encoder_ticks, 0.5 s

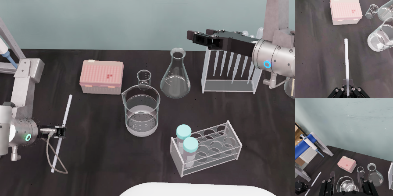R joints 51 35 -33 -99 93 52 -21, 578 -51 341, 63 69 -36, 55 -72 -42, 51. L joints -21 58 23 -110 -108 57 43, 480 255 121, 52 -28 -81, -17 -96 22, 6. Camera -50 41 951, 61 2 -80, 3 -100 0
2624,2445,1676,919,3108,2637,1815,51,1808,2705,2314,795,824,2701,2534,6

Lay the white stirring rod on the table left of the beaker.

2638,2464,1650,919,3126,2613,1822,51,1748,2766,2417,849,794,2721,2561,0
